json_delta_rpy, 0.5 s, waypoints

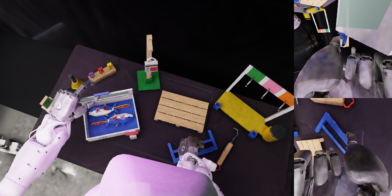R 346 -147 49, 33 -55 -77, -84 -54 3, 71, tips -62 -53 199, -59 -138 199, -27 -77 97, -7 -80 91, 11 -88 81. L 414 309 254, 79 -50 -34, 56 39 73, 48, tips -53 67 196, -51 123 196, -27 77 97, -6 80 92, 12 87 83. Camera 179 28 1032, 32 10 -94, 28 -96 0

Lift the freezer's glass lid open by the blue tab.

{"right": {"position": {"x": 0.0, "y": -0.1, "z": -0.2}, "rotation": {"roll": 0.0, "pitch": -0.1, "yaw": 0.1}, "grip": 0.79, "thumb": {"thumb_x": 0.0, "thumb_y": -0.1, "thumb_z": 0.0}, "index": {"index_x": 0.2, "index_y": 0.4, "index_z": 0.0}}, "left": {"position": {"x": 26.2, "y": 15.8, "z": 6.1}, "rotation": {"roll": -0.5, "pitch": -0.2, "yaw": 4.9}, "grip": 0.52, "thumb": {"thumb_x": 0.3, "thumb_y": 0.8, "thumb_z": -0.1}, "index": {"index_x": 0.4, "index_y": -1.0, "index_z": -0.2}}}
